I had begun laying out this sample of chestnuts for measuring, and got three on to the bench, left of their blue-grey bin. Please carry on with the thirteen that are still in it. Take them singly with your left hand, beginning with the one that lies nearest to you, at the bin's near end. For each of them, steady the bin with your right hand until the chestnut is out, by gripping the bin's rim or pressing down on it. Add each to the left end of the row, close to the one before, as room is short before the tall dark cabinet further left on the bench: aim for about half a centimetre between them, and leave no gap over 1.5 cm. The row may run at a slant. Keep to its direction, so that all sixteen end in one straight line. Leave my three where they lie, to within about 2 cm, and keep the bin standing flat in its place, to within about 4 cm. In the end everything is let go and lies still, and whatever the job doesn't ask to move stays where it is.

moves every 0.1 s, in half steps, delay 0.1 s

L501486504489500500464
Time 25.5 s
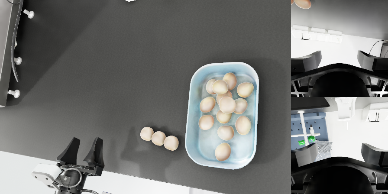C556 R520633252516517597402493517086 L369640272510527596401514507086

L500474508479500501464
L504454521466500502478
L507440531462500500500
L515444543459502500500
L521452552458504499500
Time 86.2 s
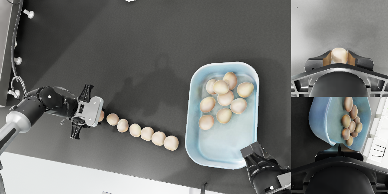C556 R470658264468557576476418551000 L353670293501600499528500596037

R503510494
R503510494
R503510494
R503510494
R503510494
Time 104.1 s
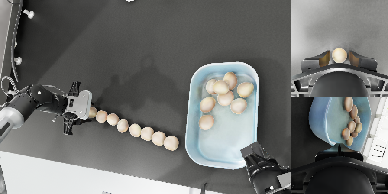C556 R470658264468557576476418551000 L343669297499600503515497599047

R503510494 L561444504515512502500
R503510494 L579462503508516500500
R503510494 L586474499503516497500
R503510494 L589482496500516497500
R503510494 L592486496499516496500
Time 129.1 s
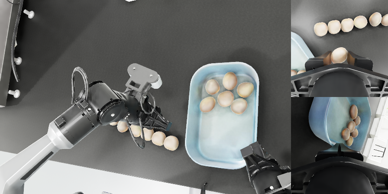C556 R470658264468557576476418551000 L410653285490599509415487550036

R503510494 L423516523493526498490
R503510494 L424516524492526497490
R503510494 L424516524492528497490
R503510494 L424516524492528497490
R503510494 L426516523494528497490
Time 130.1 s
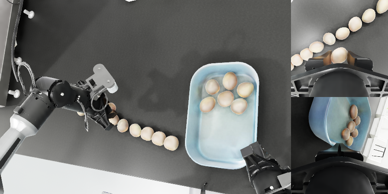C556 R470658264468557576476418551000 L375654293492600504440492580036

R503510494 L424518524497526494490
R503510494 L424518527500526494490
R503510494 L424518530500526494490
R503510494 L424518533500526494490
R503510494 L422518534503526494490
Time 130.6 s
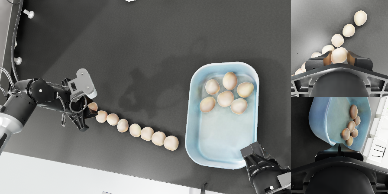C556 R470658264468557576476418551000 L357655296494600504457494590036

R503510494 L421518535503526494490
R503510494 L422518537504526496490
R503510494 L422518537506526497490
R503510494 L419516537509526497490
R503510494 L419516537509524497490
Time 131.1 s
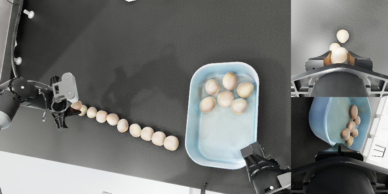C556 R470658264468557576476418551000 L340656300495600506476493597036

R503510494 L419522537507524496490
R503510494 L428526534506520497490
R503510494 L447524531504514496490
R503510494 L464532526503510494490
R503510494 L475536523502506493490
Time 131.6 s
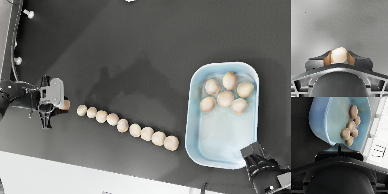C556 R470658264468557576476418551000 L325659303496600507492492599036

R503510494 L479540522500504492490
R503510494 L484536521500500492490
R503510494 L487530521502498493490
R503510494 L492526518502498493490
R503510494 L497524517502496493490
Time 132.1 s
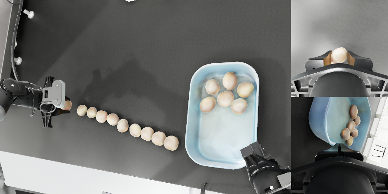C556 R470658264468557576476418551000 L322665304498600504497496600036

R503510494 L500526514502496493490
R503510494 L501526516502496493490
R503510494 L500524514502496493490
R503510494 L500518514502494493490
R503510494 L500512514503494494490
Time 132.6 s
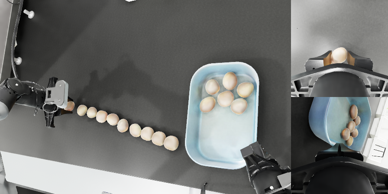C556 R470658264468557576476418551000 L321668304500600502498498600036

R503510494 L501510513504494493490
R503510494 L501508513506494495490
R503510494 L501508513503494494490
R503510494 L502510511503494494490
R503510494 L501508510504496496490
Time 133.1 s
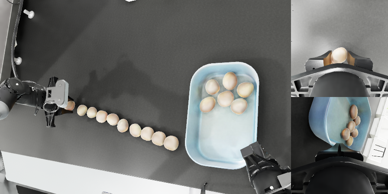C556 R470658264468557576476418551000 L321669305500600502497498600036

R503510494 L501504507
R503510494 L501502504
R503510494
R503510494
R503510494
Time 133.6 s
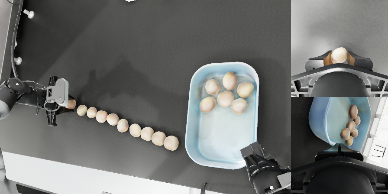C556 R470658264468557576476418551000 L321669306502600504495496600036

R503510494 L509500495
R503510494 L519502491
R503510494 L517504492
R503510494 L513504496
R503510494 L508502500
R503510494 L507506502
R503510494 L506504500500498500514
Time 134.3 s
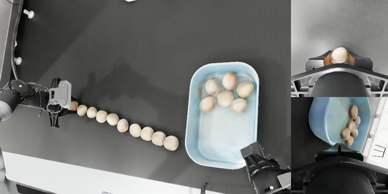C556 R470658264468557576476418551000 L323671305502600504496496600036

R503510494 L507502499500498500513
R503510494 L507500499500498500509
R503510494 L507500499
R503510494 L507500499
R503510494 L507500499
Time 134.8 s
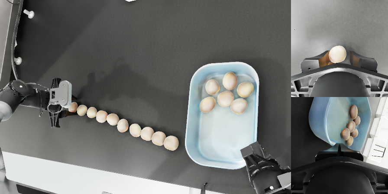C556 R470658264468557576476418551000 L322672305502600504495496600048

R503510494 L508478500504500502500
R503510494 L507456502510500505500
R503510494 L521438499512500508500
R503510494 L538432497514498506500
R503510494 L563448491507498504500
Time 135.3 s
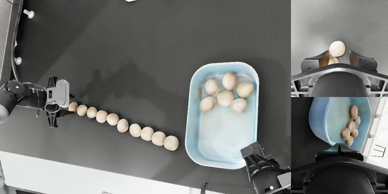C556 R470658264468557576476418551000 L325666305499600509495491599048

R503510494 L577466489
R503510494 L581480487497498500500
R503510494 L581488484494498500500
R503510494 L580490483493496498500
R503510494 L580492483493496501500
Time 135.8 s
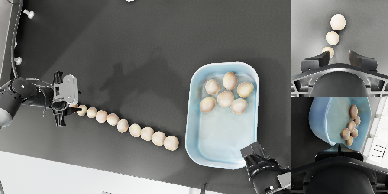C556 R470658264468557576476418551000 L341659304499599512493488599048

R503510494 L581494482493498501500
R503510494 L581496482493498501500
R503510494 L578496481493498501500
R503510494 L578496481494496503500
R503510494 L580496483496496504500
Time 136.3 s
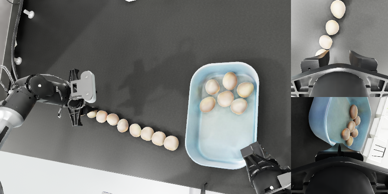C556 R470658264468557576476418551000 L360657302500600509492491599048

R503510494 L578496484496496504500
R503510494 L577496483496498504500
R503510494 L577496483
R503510494 L575494487498498504500
R503510494 L578492490
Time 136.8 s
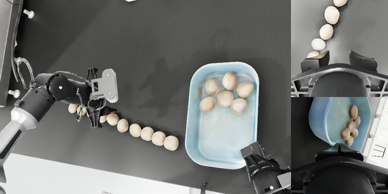C556 R470658264468557576476418551000 L378657298499600507490493599048

R503510494 L578490493501496504500
R503510494 L577492494
R503510494 L577496494500496506500
R503510494 L578498493501496504500
R503510494 L577498494
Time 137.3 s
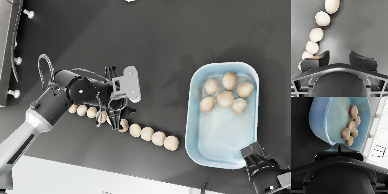C556 R470658264468557576476418551000 L396654296499600509488491599048

R503510494 L578496496503498503500
R503510494 L578496496504498504500
R503510494 L578496496504498504500
R503510494 L579496497506496503500
R503510494 L579496497506496503500
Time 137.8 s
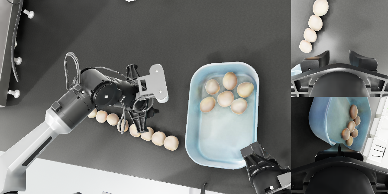C556 R470658264468557576476418551000 L414654293500599510486490598048

R503510494 L578494498507498502500
R503510494 L575494498507498502500
R503510494 L569496501507498502500
R503510494 L559496502507498502500
R503510494 L548496504507498502500
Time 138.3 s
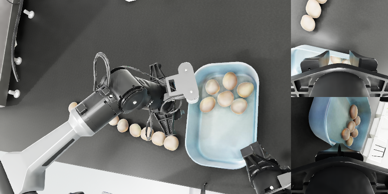C556 R470658264468557576476418551000 L430653291501599512484488598048

R503510494 L534494507507500502500
R503510494 L527494508507500502500
R503510494 L521492508507500502500
R503510494 L518492508507500502500
R503510494 L515492510507500502500
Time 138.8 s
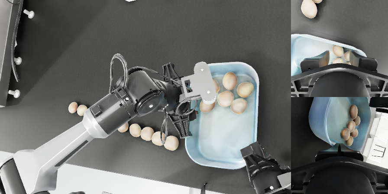C556 R470658264468557576476418551000 L438654290501599514482487598048

R503510494 L515492510507500502500
R503510494 L514492512507500502500
R503510494 L515492510507502502500
R503510494 L510492510506502503500
R503510494 L502490511506502503500
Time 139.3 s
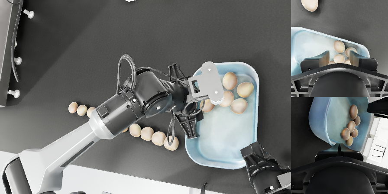C556 R470658264468557576476418551000 L442654289502599514482486597048

R503510494 L498490513506500503500
R503510494 L498490513507500502500
R503510494 L498490513507500502500
R503510494 L498490513507502502500
R503510494 L500492511506502503500
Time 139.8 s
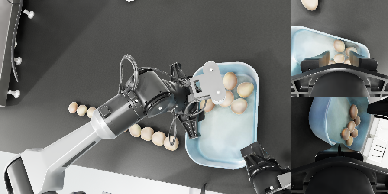C556 R470658264468557576476418551000 L442654289501599515482485597048

R503510494 L498494507
R503510494 L498496504
R503510494
R503510494
R503510494
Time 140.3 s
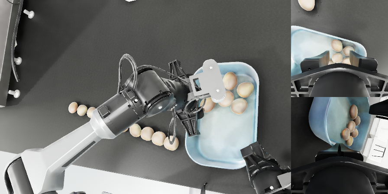C556 R470658264468557576476418551000 L442653291500599517483483597048

R503510494
R503510494 L500520500497500503500
R503510494 L500540500493500507500
R503510494 L499566499490500512500
R503510494 L500580500488498514500
R503510494 L501568499488498511500
R503510494 L503552500491498508500
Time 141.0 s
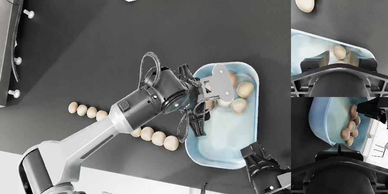C556 R470658264468557576476418551000 L441664290492599511484488598048

R503510494 L504538502493498504500
R503510494 L503526500
R503510494 L501518499
R503510494 L501510499
R503510494 L501506499
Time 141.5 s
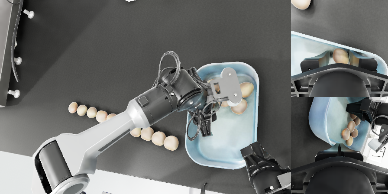C556 R470658264468557576476418551000 L441671290488599508484490598048

R503510494 L499504499499498499470
R503510494 L497504497497498500470
R503510494 L497504497497498500482
R503510494 L497504497497498500482
R503510494 L499502499497498500482
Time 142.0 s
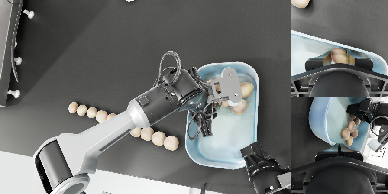C556 R470658264468557576476418551000 L441671291488599508484490598036

R503510494 L499482499502498496490
R503510494 L500462497504500493490
R503510494 L500422497510500485490
R503510494 L501386499518500478490
R503510494 L501394501516500479490
R503510494 L500422500513500485490
R503510494 L497460500506500492490
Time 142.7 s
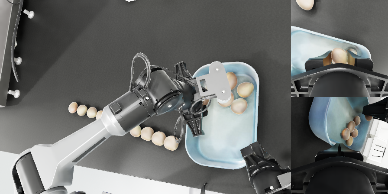C556 R470658264468557576476418551000 L442657291498599515483485597036

R503510494 L496480498
R503510494 L499488499
R503510494 L499490499
R503510494 L497490500
R503510494 L497488500
R503510494 L499490501
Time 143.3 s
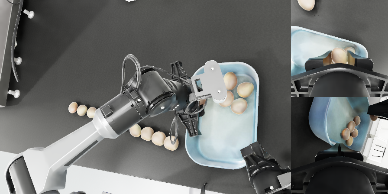C556 R470658264468557576476418551000 L442654291500599517483484597036

R503510494 L500494500
R503510494
R503510494
R503510494
R503510494 L480500505500500503490
R503510494 L460500507497502506490
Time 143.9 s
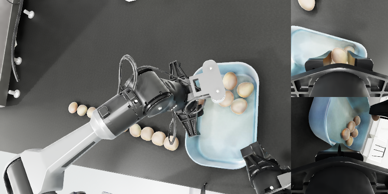C556 R470658264468557576476418551000 L441653290501599517482483597036

R503510494 L436502511496502507490
R503510494 L419504513496500507490
R503510494 L415504514494500505490
R503510494 L415506514494502505490
R503510494 L417506517494502505490
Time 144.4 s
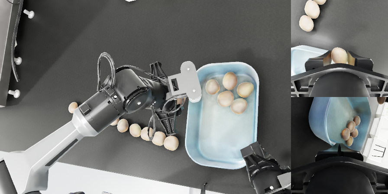C556 R470658264468557576476418551000 L427653292496599514483486598036

R503510494 L422508516496502504490
R503510494 L422510516494502503490
R503510494 L419512516494502503490
R503510494 L422514516494502503490
R503510494 L420514514494502503490
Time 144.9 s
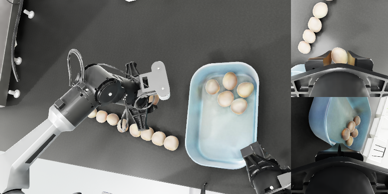C556 R470658264468557576476418551000 L409653295493599510484489598036

R503510494 L420516514493502501490
R503510494 L420516514493502501490
R503510494 L420516514493502501490
R503510494 L420516514493502501490
R503510494 L420516514493502501490
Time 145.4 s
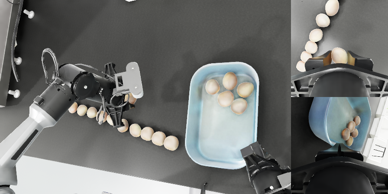C556 R470658264468557576476418551000 L392653298492599507485492599036

R503510494 L420516514494502500490
R503510494 L419516513494502500490
R503510494 L422518513494502500490
R503510494 L420518511496504498490
R503510494 L419518513
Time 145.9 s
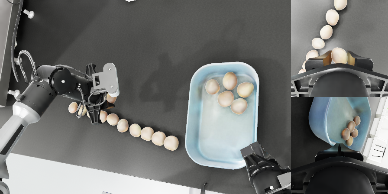C556 R470658264468557576476418551000 L374654300492600505485494599036

R503510494 L422516513
R503510494 L420516514
R503510494 L420518514
R503510494 L420518517
R503510494 L420518520
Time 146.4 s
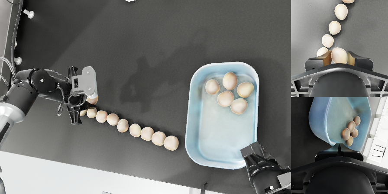C556 R470658264468557576476418551000 L357655302493600505486494599036

R503510494 L420520523499502499490
R503510494 L421520521
R503510494 L420520523
R503510494 L417520523499504499490
R503510494 L420518523501504499490
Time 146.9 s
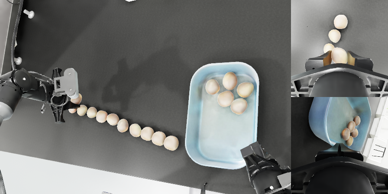C556 R470658264468557576476418551000 L339655305493600505487494599036

R503510494 L419518521
R503510494 L417518523503502500490
R503510494 L419518524504502499490
R503510494 L423526523
R503510494 L430530522
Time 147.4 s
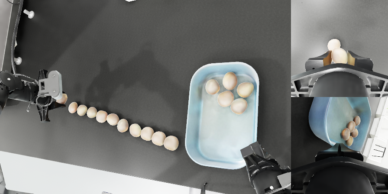C556 R470658264468557576476418551000 L322657308492599507488492599036

R503510494 L448530518
R503510494 L465536516497500497490
R503510494 L478540512
R503510494 L485542514496500496490
R503510494 L485538511496500496490
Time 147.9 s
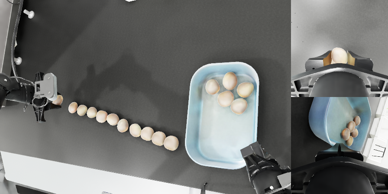C556 R470658264468557576476418551000 L313662309493600506489494599036

R503510494 L488530511
R503510494 L493526507497500497490
R503510494 L497526508499500496490
R503510494 L498526507497500494490
R503510494 L498528507
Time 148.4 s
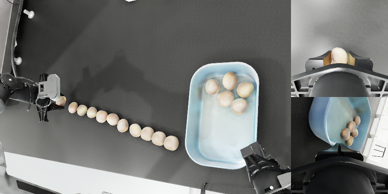C556 R470658264468557576476418551000 L312667309495600503489497599036

R503510494 L501524507496498496490
R503510494 L501518507
R503510494 L501512507
R503510494 L501508504
R503510494 L500508503
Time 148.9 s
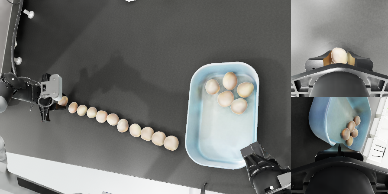C556 R470658264468557576476418551000 L311669310495600502489498599036

R503510494 L500508503
R503510494 L500508503
R503510494 L501504501
R503510494
R503510494
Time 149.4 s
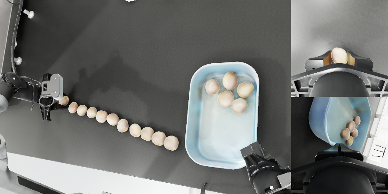C556 R470658264468557576476418551000 L311670310496600501489498599036

R503510494
R503510494
R503508494 L509502497
R503506494 L517504495
R503506494 L516506493
R503508494 L513508493
R503508494494502500500 L508502500503504500514
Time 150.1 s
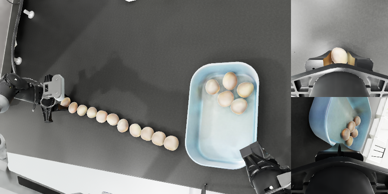C556 R470658264468557576474418551000 L312671309497600500487500599036

R503508494494502500500 L507498502504504502513
R503508494494502500500 L507496502504504502510
R503506494 L506494500
R503508494 L506494500
R503508494 L504494502
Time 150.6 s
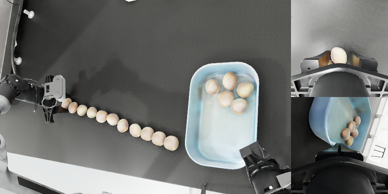C556 R470658264468557576474418551000 L313672309497600501487499599048

R503508494 L507476502506504503500
R504508493 L507456502508504506500
R503506494 L524442502510506507500
R503508494 L541438500510508507500
R503508494 L565456497504510504500
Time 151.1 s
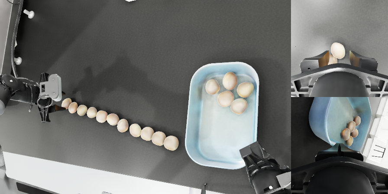C556 R470658264468557576474418551000 L315665310494600507490493599048

R503508494 L578474493500510503500
R503508494 L582486492496510501500
R503506494 L582494489493510501500
R503508494 L582498489491512503500
R503508494 L581500487491512503500
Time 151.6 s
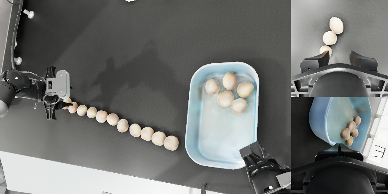C556 R470658264468557576474418551000 L331658310494599510498490600048

R503508494 L583502486491510503500
R503508494 L581502487491510503500
R504508493 L581502487491510503500
R504508493 L581502487493510504500
R503508494 L580502486493510504500
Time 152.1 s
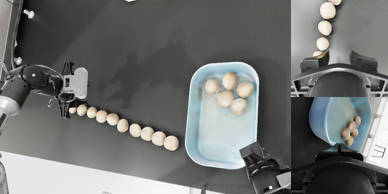C556 R470658264468557576474418551000 L350657309494600508507492599048

R503508494 L578504487493510504500
R503506494 L578504487494512505500
R503506494 L578502487494512505500
R503508494 L578502487497510506500
R503508494 L578502487497510506500
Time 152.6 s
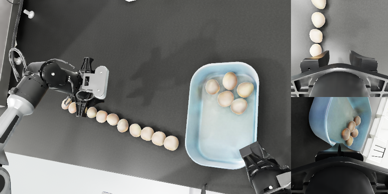C556 R470658264468557576474418551000 L368656307494600508516493598048

R504508493 L578502490497510506500
R504508493 L575502490497510506500
R503506494 L577500494500512506500
R503508494 L578500496501512507500
R503508494 L577502497501510507500
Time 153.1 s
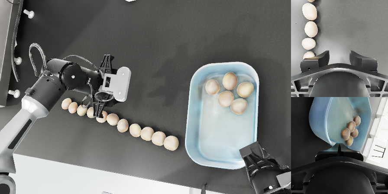C556 R470658264468557576474418551000 L386654305495599510525492596048

R504508493 L578506498500510506500
R504508493 L578506498500510506500
R503508494 L578506498503512506500
R503508494 L578504498503510506500
R503508494 L579504500504510504500
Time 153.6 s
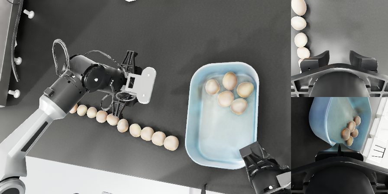C556 R470658264468557576474418551000 L404653304496599513533489594048

R503506494 L578502501504510504500
R504508493 L579504500505512506500
R504508493 L581502501507512504500
R504508493 L579502503507512504500
R503508494 L581502504508510503500
